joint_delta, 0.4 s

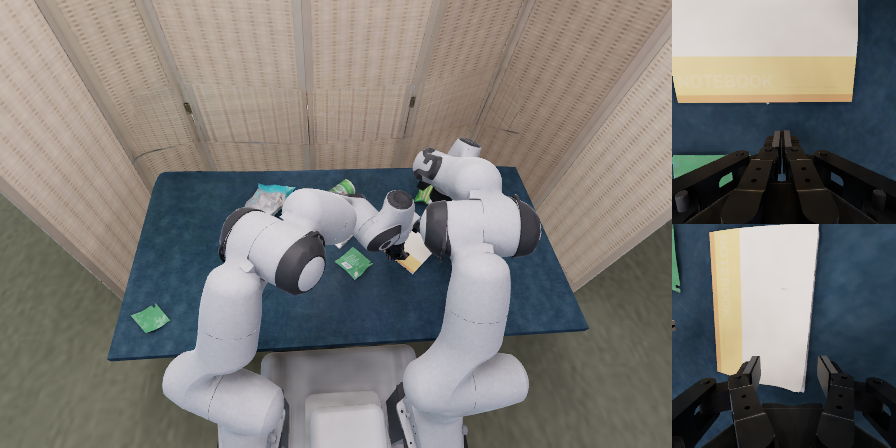R joints 2 32 -15 -104 20 117 -116, 571 -331 87, -24 23 -94, 70 -64 -33, 51. L joints -22 32 -22 -113 18 146 -54, 456 -189 71, 4 -7 -100, -72 -69 1, 1. Camera -150 39 1165, 56 -4 -83, -4 -100 2

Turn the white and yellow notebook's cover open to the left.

R486537516520509508456499 L480540522530519514485499
